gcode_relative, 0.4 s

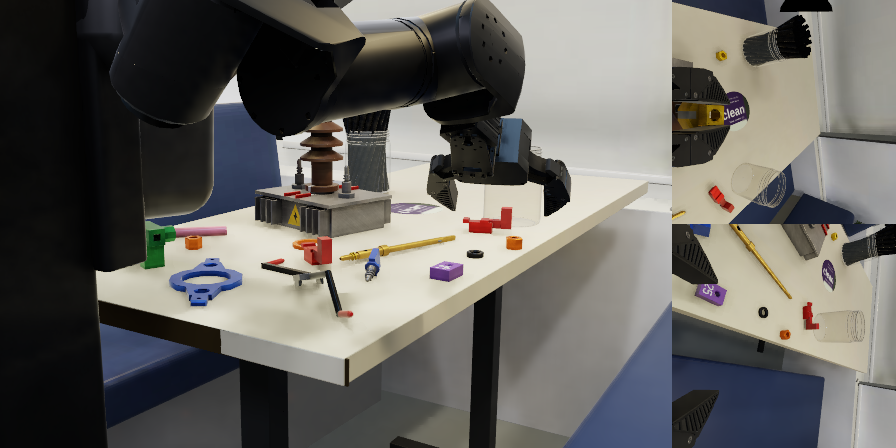R 260 -347 107, 78 20 -59, 25 -97 0, 108. L 480 68 250, 83 -23 -50, -27 -96 0, 24. Camera -680 -699 297, 83 53 -21, 54 -84 0

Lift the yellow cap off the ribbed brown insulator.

T2 G91 G1 X1.3 Y1.2 Z6.0 A0.0 B0.0 C0.0 S10.6
